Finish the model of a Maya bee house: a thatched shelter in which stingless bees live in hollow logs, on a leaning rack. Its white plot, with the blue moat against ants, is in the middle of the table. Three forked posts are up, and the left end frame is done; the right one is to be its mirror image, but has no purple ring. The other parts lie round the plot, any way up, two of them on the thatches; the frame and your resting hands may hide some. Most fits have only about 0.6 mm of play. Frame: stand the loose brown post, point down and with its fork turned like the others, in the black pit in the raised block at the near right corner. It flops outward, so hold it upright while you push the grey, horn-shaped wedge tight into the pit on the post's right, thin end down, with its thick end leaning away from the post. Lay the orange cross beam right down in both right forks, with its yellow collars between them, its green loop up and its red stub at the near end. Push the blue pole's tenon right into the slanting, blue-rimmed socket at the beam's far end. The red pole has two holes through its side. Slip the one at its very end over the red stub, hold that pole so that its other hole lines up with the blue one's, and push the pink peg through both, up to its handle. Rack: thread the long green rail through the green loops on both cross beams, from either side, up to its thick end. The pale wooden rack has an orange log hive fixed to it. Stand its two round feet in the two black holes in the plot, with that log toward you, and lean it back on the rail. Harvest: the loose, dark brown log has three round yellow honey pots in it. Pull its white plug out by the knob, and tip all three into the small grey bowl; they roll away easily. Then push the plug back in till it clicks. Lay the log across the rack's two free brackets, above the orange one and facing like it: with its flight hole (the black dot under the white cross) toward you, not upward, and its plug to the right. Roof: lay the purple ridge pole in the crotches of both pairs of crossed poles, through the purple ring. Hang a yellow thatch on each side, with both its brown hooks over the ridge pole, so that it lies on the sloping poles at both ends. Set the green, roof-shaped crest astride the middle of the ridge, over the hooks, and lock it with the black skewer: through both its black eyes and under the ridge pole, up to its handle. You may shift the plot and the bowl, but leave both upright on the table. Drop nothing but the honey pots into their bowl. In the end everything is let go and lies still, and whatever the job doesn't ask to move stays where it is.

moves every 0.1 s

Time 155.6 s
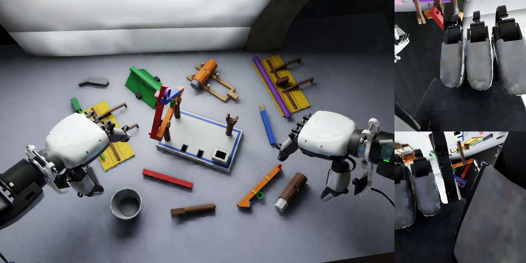C566 R551664300465585461561489421096 L451660306565575488541479589098

R489494493499501499460
R476488487497502499460
R467484481498502497460
R465484480501501494465
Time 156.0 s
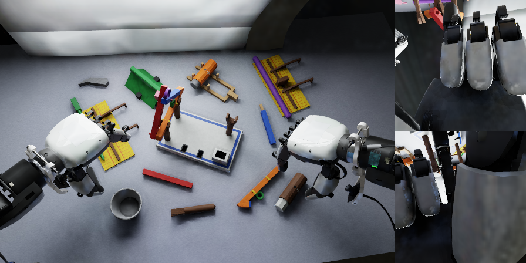C566 R545661296469586460557484420051 L451660306565575488541479589098

R472487483501500496477
R474487486503500494489
R475488489506500489500
R474485494510501487500
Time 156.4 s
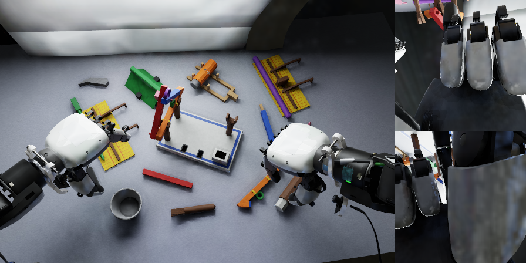C566 R538658291480592466553480417034 L451660306565575488541479589098

R472483498512500488500
R469482501512502491500
R466481502511505493500
R459487498507507497500
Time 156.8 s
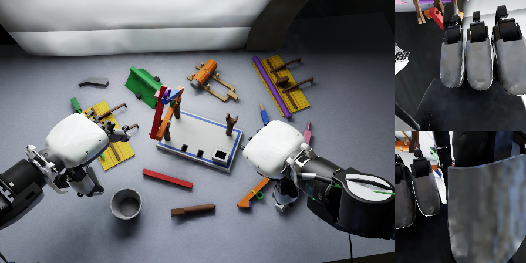C566 R529652293491598481544487411034 L451660306565575488541479589098

R453494492504508501500
R462498491502504501500
R466508489501504500500
R466517490502508500500
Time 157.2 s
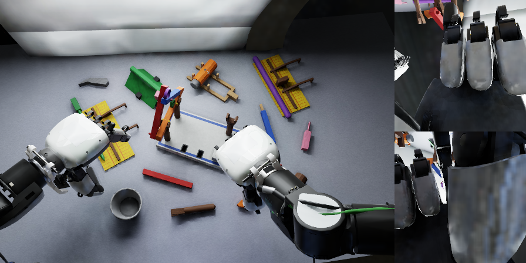C566 R516652291487598486533491406034 L451660306565575488541479589098

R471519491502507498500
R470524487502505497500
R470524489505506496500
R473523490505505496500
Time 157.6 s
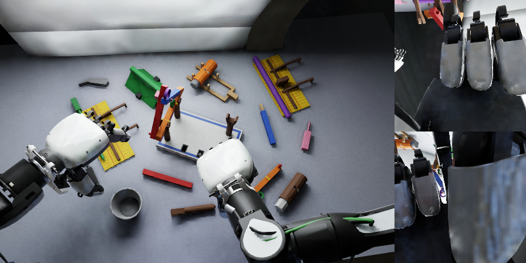C566 R508661289490599493521495402034 L451660306565575488541479589098

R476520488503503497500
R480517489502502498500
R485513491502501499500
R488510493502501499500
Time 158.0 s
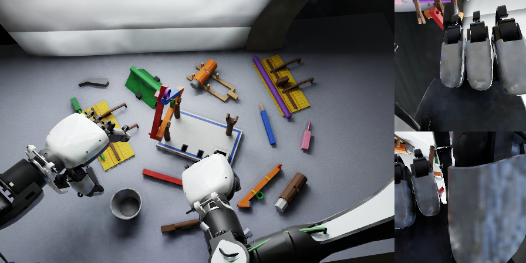C566 R502667285493600497517498402034 L451660306565575488541479589098

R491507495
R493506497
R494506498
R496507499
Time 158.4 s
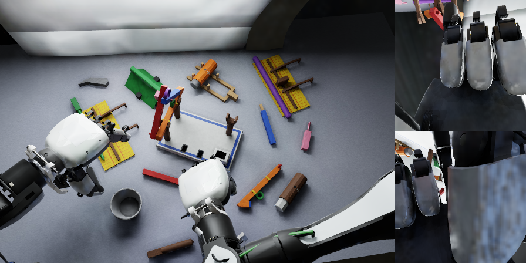C566 R501670285494600498516499401034 L451660306565575488541479589098

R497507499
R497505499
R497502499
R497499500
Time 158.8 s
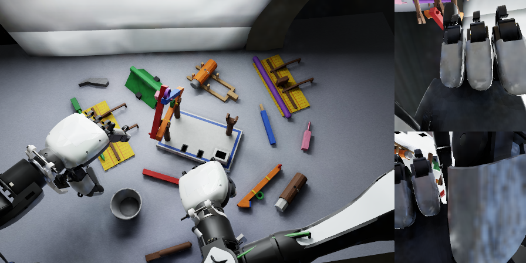C566 R501672284495600498516499401034 L451660306565575488541479589098

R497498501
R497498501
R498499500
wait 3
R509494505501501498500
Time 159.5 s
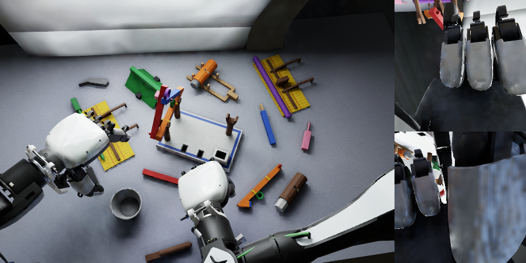C566 R501672284494600498517499401034 L451660306565575488541479589098

R520489509502502497500
R530486514503503496500
R536486516503504494500
R531488513502503495500
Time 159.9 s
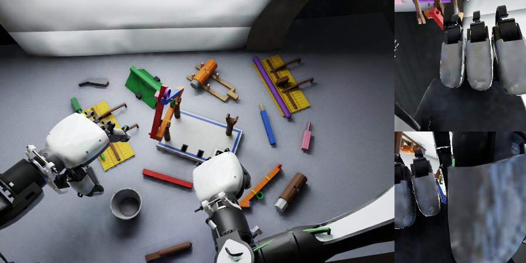C566 R510667289500600501514501401034 L451660306565575488541479589098

R529489512502503496500
R528489511501503496500
R526490510501503496500
R521491509502502497500
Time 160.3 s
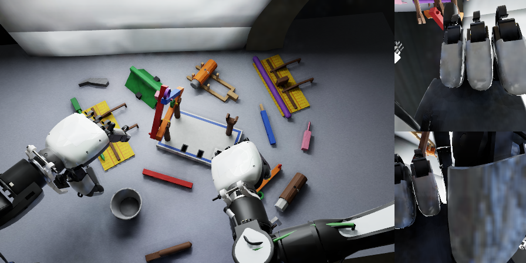C566 R519664292505600503511502401034 L451660306565575488541479589098

R516493506501502498500
R514495505500501498500
R512495505501501498500
R510496504
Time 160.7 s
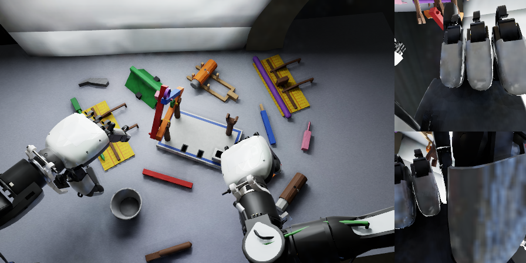C566 R524662294508600504510503401034 L451660306565575488541479589098

R509496503
R509496503500501499500
R509496503501501498500
R508497502
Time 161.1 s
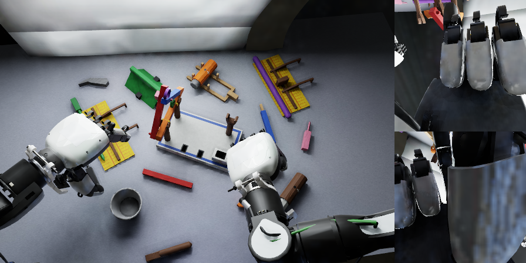C566 R526661295509600504510503401034 L451660306565575488541479589098

R504499501
R503499501
hold
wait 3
L504491490495501501500
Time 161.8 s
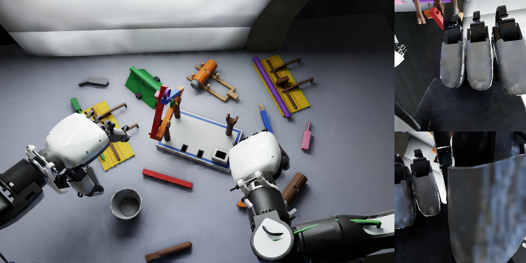C566 R527660296509599504509504400034 L451660305565574486541481589098

L509481480490502502500
L510478472489502505500
L507481470489502508500
L504486473490501507500
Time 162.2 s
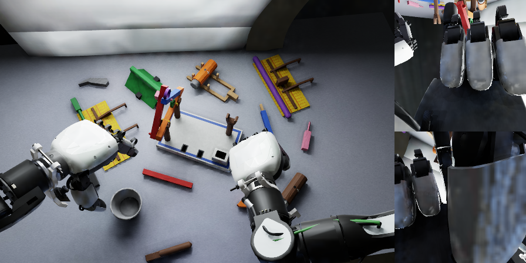C566 R527660296510599504509504401034 L456653295562574472544497590098

L503489472491500510500
L503491467490498513500
L502494475493499510500
L500496475495498512500
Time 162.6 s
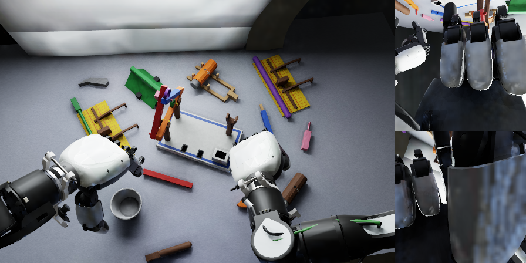C566 R527660296510599504509504401034 L459650284553577464541514590098

L497497470495496517500
L498496464496494519500
L499496464496494518500
L497498479498497512500
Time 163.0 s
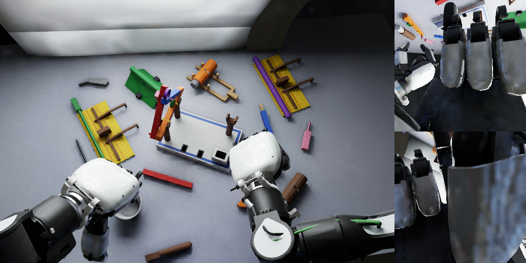C566 R527660296510599504509504401034 L459649272537584462531528591098

L495502483498497511500
L493505483498496513500
L494505484499498513500
L495506493500500509500
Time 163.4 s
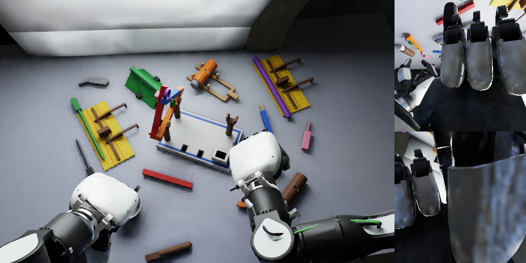C566 R527660296510599504509504401034 L456651266526588461521534592098

L494507500500500506500
L492507502500499506500
L492506502500499505500
L494506502500500504500
